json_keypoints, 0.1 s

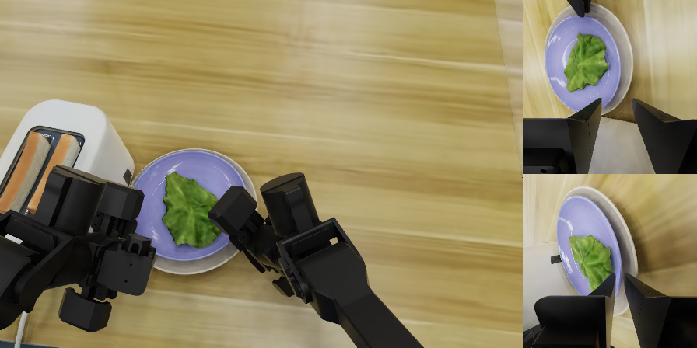R 313 9 44, 33 58 -74, -38 -64 -67, 10. L 259 158 96, 38 -19 -91, -90 18 -41, 36. Camera 88 -53 728, 44 5 -89, 11 -99 0
{"right": {"points": [273.0, -61.6, 133.4, 318.5, 18.0, 54.4, 307.1, -0.9, 34.5]}, "left": {"points": [213.4, 180.8, 204.7, 233.6, 163.0, 84.5, 283.5, 153.2, 107.2]}}

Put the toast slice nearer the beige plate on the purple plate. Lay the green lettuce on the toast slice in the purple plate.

{"right": {"points": [276.0, -58.5, 160.6, 323.5, 34.1, 91.0, 303.2, -16.9, 45.7]}, "left": {"points": [226.7, 189.4, 246.2, 253.4, 161.2, 129.5, 301.7, 174.8, 149.8]}}
